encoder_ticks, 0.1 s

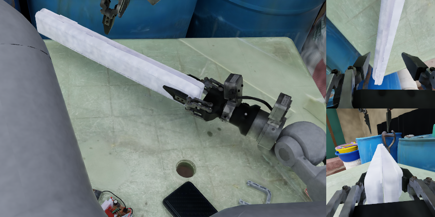R joints -56 66 7 94 23 1 -30, 528 35 116, 58 81 -2, 81 -58 -1, 46. L joints -53 -74 96 -64 -26 8 76, 620 163 201, 9 15 -98, -88 47 -1, 62. Camera 0 197 700, 60 -18 -78, -11 -98 14
1415,2804,2133,3116,2312,2055,1706,46,1449,1206,3137,1325,1747,2136,2912,62

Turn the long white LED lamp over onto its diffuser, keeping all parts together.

1400,2838,2169,3116,2440,1951,1685,1,1441,1197,3171,1344,1716,2128,2903,52
